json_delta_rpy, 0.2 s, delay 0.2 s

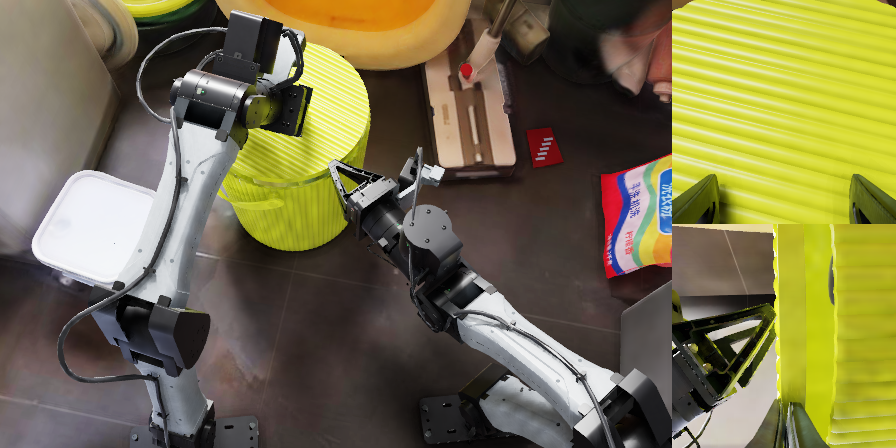R 317 -27 289, 85 53 -1, -1 0 -100, 5. L 424 46 308, 56 -25 -79, -40 -92 0, 64. Camera -102 19 1032, 41 -4 -91, -10 -100 0

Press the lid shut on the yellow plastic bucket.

{"right": {"position": {"x": 0.3, "y": 0.8, "z": -0.7}, "grip": 0.00}, "left": {"position": {"x": 0.6, "y": -0.1, "z": -4.1}}}
